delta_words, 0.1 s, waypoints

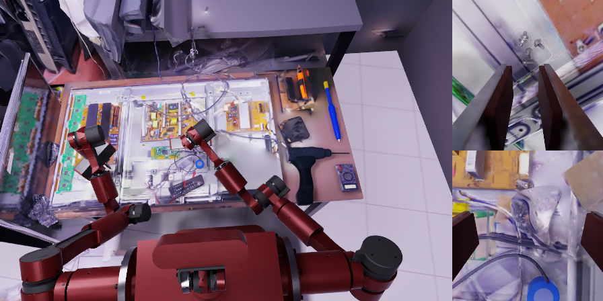R -159 1156 549, -6 90 43, 99 1 10, 72. L -531 1186 438, -1 100 1, 55 0 83, 17. Camera 1244, -1 92 40, 100 1 0

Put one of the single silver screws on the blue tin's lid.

R down 17 away 4 tipaway 0 L right 0 tipaway 0 open 1
